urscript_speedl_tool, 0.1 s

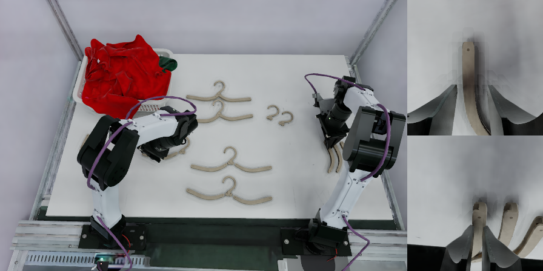R 431 928 476, 0 100 -2, 98 1 20, 11. L -189 919 441, -64 75 17, 27 0 96, 33. Camera 947, -1 87 48, 100 1 0

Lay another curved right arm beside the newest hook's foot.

speedl(in_tool([0.013, -0.069, -0.077, 0.00, 0.03, 0.25]), a=5) # right
rq_move(255) # right
speedl(in_tool([0.093, -0.016, -0.025, -0.27, -0.04, 0.26]), a=5) # left
rq_move(164) # left
